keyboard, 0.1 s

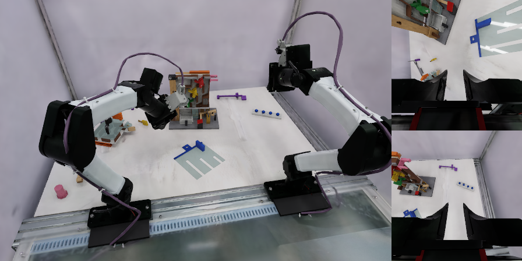R 304 449 822, -7 42 91, 99 -3 10, 38. L -133 558 737, 34 76 56, 44 40 -80, 41. Camera 727, 0 63 77, 100 0 0

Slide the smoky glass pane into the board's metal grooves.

R> a1 L> d8 f6 w1 k1 e3 j2
